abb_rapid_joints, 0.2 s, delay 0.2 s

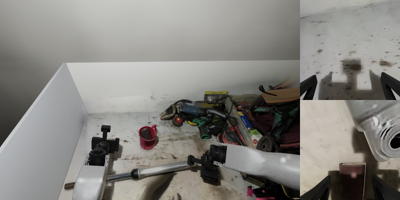R joints -55 -53 98 97 -27 -52 28, 451 -232 30, 1 2 -100, 96 -28 0, 58. L joints -6 8 0 -98 1 41 0, 596 286 108, 79 7 -61, -1 -99 -13, 89. Torso joints -204. Base. Camera 156 62 836, 72 -1 -69, 0 -100 1
T_ROB_R: MoveAbsJ [-55.1,-53.4,98.4,96.7,-26.7,-51.7,28.4], vmax, fine, tool0;
T_ROB_R: g_MoveTo 57.6;
T_ROB_L: MoveAbsJ [-5.9,8.4,0.2,-98.3,0.8,40.6,0.0], vmax, fine, tool0;
T_ROB_L: g_MoveTo 89.3;
Set_torso [-203.7];
Set_base [0.0,0.0,0.0];

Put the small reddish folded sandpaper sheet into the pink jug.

T_ROB_R: MoveAbsJ [-51.7,-52.9,94.8,95.5,-23.5,-51.5,30.5], vmax, fine, tool0;
T_ROB_R: g_MoveTo 55.5;
T_ROB_L: g_MoveTo 89.2;
